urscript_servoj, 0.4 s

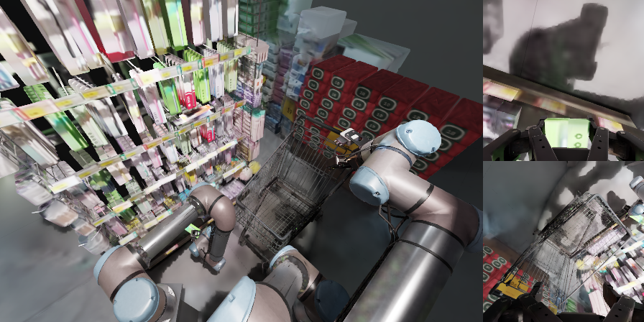R joints 44 -126 110 -94 -70 -41, 373 -364 1042, 47 1 -88, 1 100 1, 87. L joints 52 7 102 -195 -63 -100, 461 260 132, 25 39 -88, -87 48 -3, 60. Camera -74 3 1575, 66 -2 -75, 0 -100 3
servoj([0.7632, -2.2067, 1.9271, -1.6319, -1.2227, -0.7210]) # right
rq_move(1) # right
servoj([0.9017, 0.1159, 1.7749, -3.4075, -1.0962, -1.7462]) # left
rq_move(80) # left

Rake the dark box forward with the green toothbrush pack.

servoj([0.7048, 0.2371, 1.8874, -3.6038, -0.6218, -1.6895]) # left
rq_move(196) # left
